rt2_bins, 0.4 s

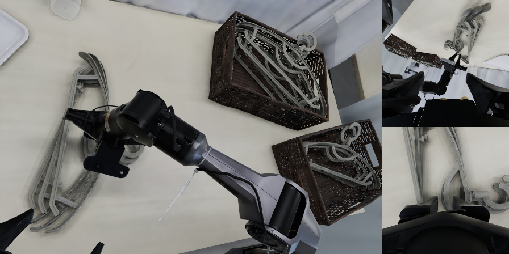R 325 112 81, 15 15 -98, -26 -95 -19, 25. L 133 183 246, 60 -56 -57, 50 82 -28, 99. Camera 162 206 684, 26 -45 -85, -8 -89 45

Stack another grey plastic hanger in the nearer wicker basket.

0 133 130 110 123 132 128 190 128 128 128 128 128 128 0
